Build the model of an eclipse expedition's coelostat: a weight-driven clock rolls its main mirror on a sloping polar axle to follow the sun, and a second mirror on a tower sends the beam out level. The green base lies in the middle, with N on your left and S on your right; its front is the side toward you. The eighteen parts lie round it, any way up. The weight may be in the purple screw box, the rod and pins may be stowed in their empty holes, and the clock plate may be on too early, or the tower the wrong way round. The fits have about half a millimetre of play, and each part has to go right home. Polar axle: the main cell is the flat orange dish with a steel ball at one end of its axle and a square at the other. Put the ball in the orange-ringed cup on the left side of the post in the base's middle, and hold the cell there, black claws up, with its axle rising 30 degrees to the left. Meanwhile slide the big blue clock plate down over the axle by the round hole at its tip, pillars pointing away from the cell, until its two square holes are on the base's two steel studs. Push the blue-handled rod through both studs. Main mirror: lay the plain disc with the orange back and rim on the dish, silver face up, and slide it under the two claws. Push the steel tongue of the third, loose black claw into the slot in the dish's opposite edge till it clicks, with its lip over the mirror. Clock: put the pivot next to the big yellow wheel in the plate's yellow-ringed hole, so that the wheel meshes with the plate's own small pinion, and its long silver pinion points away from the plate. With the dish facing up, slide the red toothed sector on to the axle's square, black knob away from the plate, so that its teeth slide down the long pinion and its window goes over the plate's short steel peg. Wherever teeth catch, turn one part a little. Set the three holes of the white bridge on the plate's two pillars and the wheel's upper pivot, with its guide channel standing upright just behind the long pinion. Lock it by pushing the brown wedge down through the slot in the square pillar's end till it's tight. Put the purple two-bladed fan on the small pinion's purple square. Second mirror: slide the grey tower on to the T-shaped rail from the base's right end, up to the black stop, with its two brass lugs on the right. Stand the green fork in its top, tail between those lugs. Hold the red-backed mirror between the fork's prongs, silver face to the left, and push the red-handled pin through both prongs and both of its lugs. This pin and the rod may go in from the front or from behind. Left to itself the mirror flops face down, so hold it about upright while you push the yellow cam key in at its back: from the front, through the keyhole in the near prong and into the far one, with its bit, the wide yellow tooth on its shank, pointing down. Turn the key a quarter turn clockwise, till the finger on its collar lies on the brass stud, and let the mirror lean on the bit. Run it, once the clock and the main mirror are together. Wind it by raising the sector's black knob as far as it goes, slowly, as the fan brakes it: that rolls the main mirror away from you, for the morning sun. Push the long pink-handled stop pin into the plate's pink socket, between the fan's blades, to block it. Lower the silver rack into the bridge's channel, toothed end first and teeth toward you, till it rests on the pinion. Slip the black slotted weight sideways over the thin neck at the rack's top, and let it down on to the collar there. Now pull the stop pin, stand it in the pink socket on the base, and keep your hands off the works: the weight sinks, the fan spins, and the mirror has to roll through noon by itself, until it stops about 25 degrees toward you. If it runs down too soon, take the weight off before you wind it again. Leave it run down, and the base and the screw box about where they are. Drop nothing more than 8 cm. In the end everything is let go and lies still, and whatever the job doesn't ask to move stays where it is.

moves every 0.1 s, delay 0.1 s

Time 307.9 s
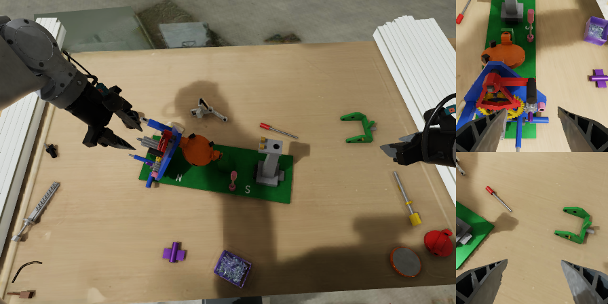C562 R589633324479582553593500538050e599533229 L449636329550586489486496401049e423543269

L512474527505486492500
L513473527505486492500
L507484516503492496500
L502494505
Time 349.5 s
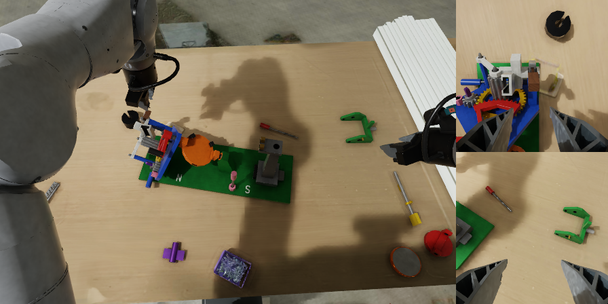C562 R589633324479582553593500538050e599533229 L453639357491600500518501598038e449549283

L503492501
L503499500
L503499500
L503499500
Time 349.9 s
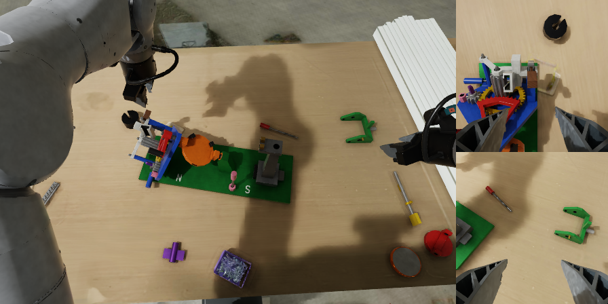C562 R589633324479582553593500538050e599533229 L453636357491600501518501598044e449547282

L503500500
L503500500
L503500500
L503500500
L502499500
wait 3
L502500501501499498500e498499499
L505499502503497495500e495497497
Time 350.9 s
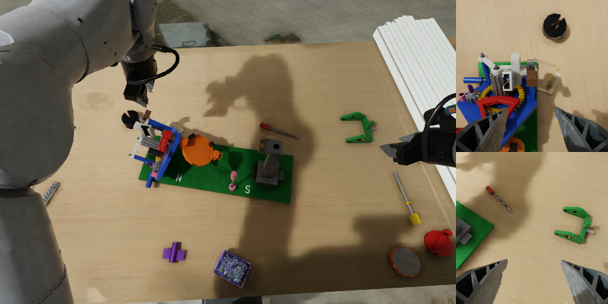C562 R589633324479582553593500538050e599533229 L453636357491600501518500598044e449547282

L509498504505494492500e491494495
L512495506507490488500e487492492
L515493508509487485500e483490489
L514488510510483483500e479489485
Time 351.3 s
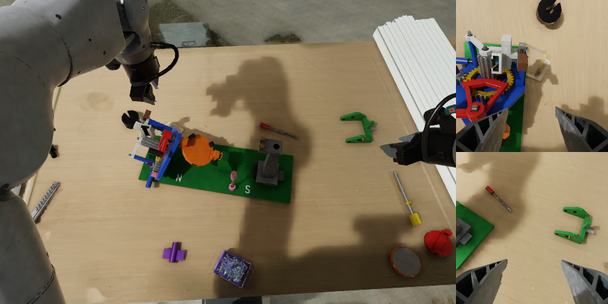C562 R589633324479582553593500538050e599533229 L458635360505599510506490599044e445544279

L514484510511481482500e476488482
L510480509511478481500e473487479
L507478505510476481500e471488476
L502477502508474482500e470489474
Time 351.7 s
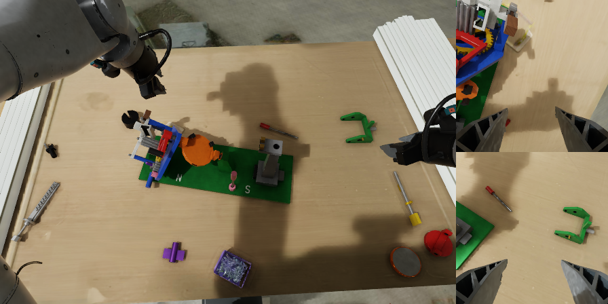C562 R589633324479582553593500538050e599533229 L464628364524592530472477593044e436540272

L499478496506474483500e469491472
L495480489504474484500e469494470
L494485480501475486500e469496469
L494490473498477489500e470499469
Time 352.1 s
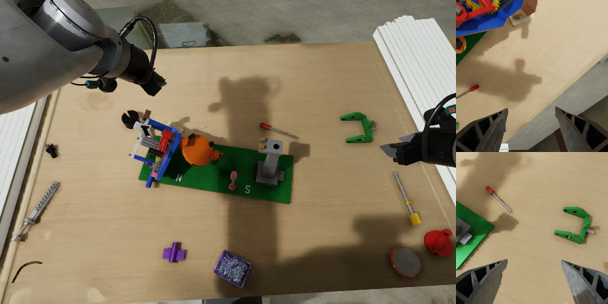C562 R589633324479582553593500538050e599533229 L462621362529583548434481573044e424537261

L496494466495480491500e472502470
L498498460493483492500e473504471
L500501455492487494500e475506472
L502503453492490497500e477508474
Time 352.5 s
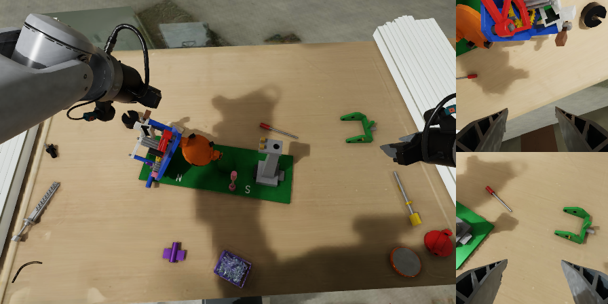C562 R589633324479582553593500538050e599533229 L460619348525584549414495551044e413538250

L503504454492493498500e480509477
L505504457492496499500e483509480
L504504462493498500500e486509484
L505503468495499501500e488508487
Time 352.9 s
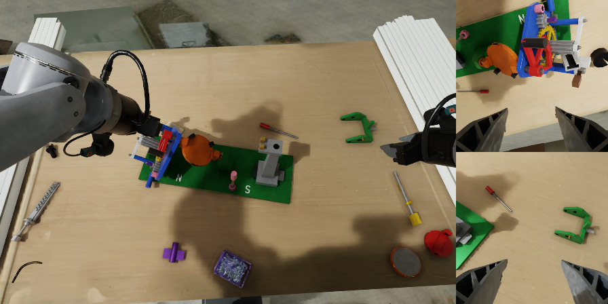C562 R589633324479582553593500538050e599533229 L460621330521589541410502543044e405541241

L503502476496500501500e491507490
L502501486e495504494
L501500495e498502497
hold
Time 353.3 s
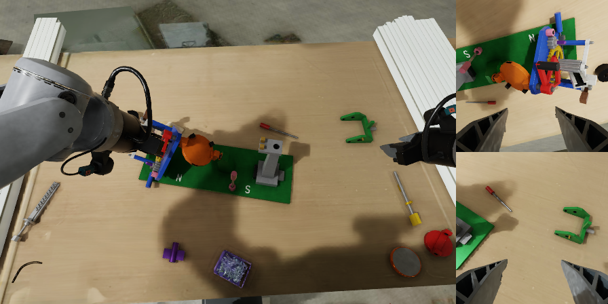C562 R589633324479582553593500538050e599533229 L462622322520591537410503542044e402543238

hold
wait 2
L499504499498499500500e501500503
L496515498493496501500e505499512
L493530497487492504500e510498525
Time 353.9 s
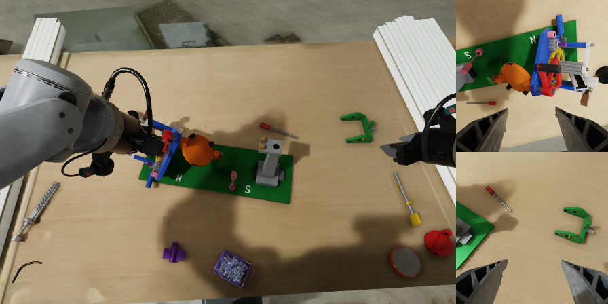C562 R589633324479582553593500538050e599533229 L461623322520592535409504541044e403543240

L492544492482490506500e515499538
L494554485477490507500e520503547
L497561477474491509500e523510554
L502563469472492509500e526519558
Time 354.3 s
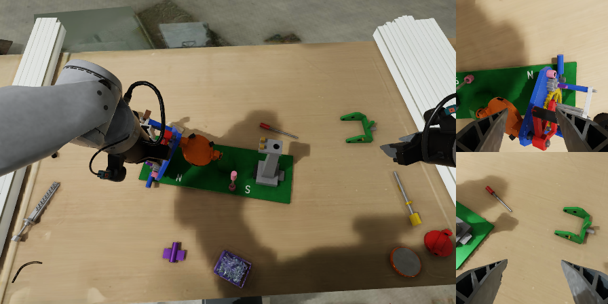C562 R589633324479582553593500538050e599533229 L459641317509599511403506526044e409544254

L509562460470494509500e527527558
L513557455471496509500e528534554
L517550453473498507500e526538546
L518540456476499505500e523537537
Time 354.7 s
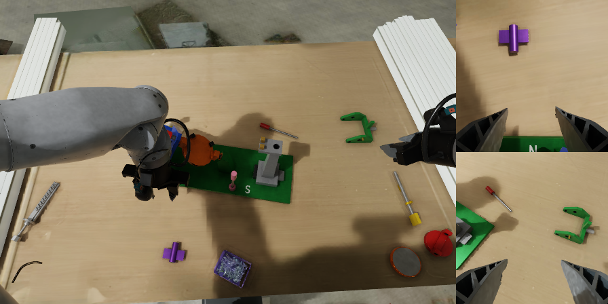C562 R589633324479582553593500538050e599533229 L462663301497596472401501515044e419554275

L515528465482500503500e518531526
L510517478489501502500e511519515
L505507491496500501500e506509507
L502502499
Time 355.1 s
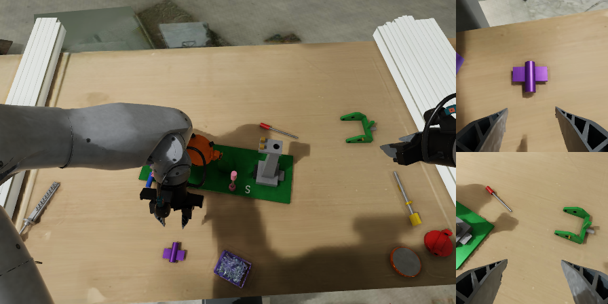C562 R589633324479582553593500538050e599533229 L467673289493587451401500514044e425564284

hold
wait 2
L500505497
L499511494
L499514492
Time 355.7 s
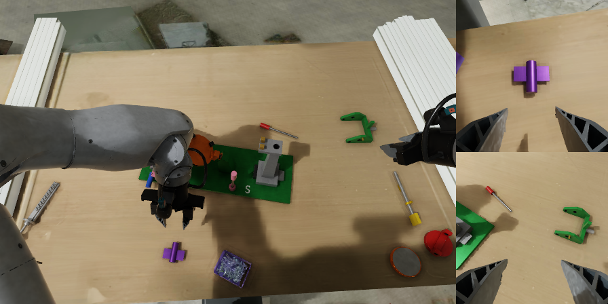C562 R589633324479582553593500538050e599533229 L467675288493587452401500514044e425565285

L499513492
L499513491499500499495e491514500
L499513491499500499495e491515500
L499514491
